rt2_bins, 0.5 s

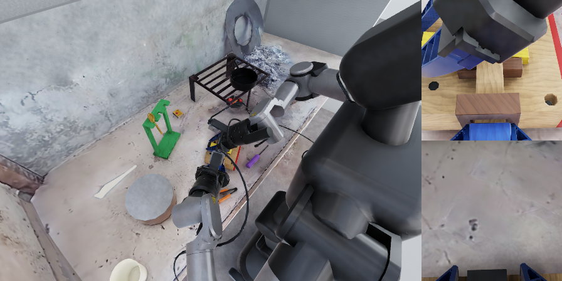R 414 43 61, 64 29 -72, 41 -91 0, 42. L 320 102 70, 34 -75 -56, -91 -41 0, 26. Camera 106 382 750, 38 -43 -82, -74 -67 0

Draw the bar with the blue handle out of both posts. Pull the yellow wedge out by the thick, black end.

0 128 128 129 128 128 128 255 128 127 128 128 128 128 255
